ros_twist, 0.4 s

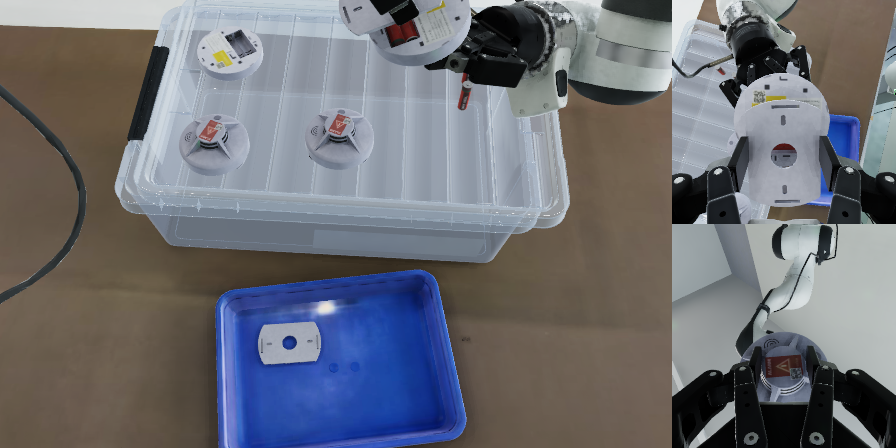R 471 -34 452, -54 72 44, -76 -64 11, 45. L 463 -4 525, 11 -46 -88, -96 -28 2, 60. Camera 1 13 910, 50 4 -87, 7 -100 -1

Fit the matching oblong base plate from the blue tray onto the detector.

right_twist: {linear: {x: 0.000, y: 0.000, z: 0.000}, angular: {x: 0.00, y: 0.00, z: 0.00}}
right_gripper: {position: 0.005}
left_twist: {linear: {x: 0.005, y: -0.020, z: -0.019}, angular: {x: 0.00, y: -0.01, z: 0.01}}
left_gripper: {position: 0.020}
